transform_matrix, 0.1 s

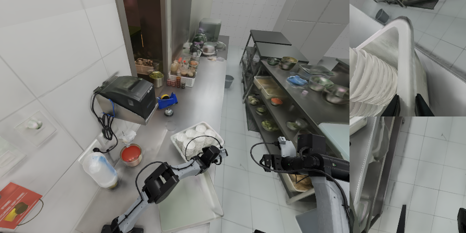R 272 -354 315, 47 1 -88, 0 -100 -1, 98. L 459 -160 97, 78 -43 -46, -62 -44 -65, 15. Camera -41 70 892, 70 4 -71, 7 -100 2
right matrix: 0.881 0.004 0.473 0.272 -0.001 -1.000 0.009 -0.354 0.473 -0.008 -0.881 0.315; gripper: 0.098
left matrix: -0.074 -0.624 0.778 0.459 -0.793 -0.436 -0.425 -0.160 0.604 -0.648 -0.463 0.097; gripper: 0.015

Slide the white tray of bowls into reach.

left matrix: -0.123 -0.690 0.713 0.431 -0.798 -0.359 -0.485 -0.170 0.590 -0.629 -0.506 0.094; gripper: 0.000
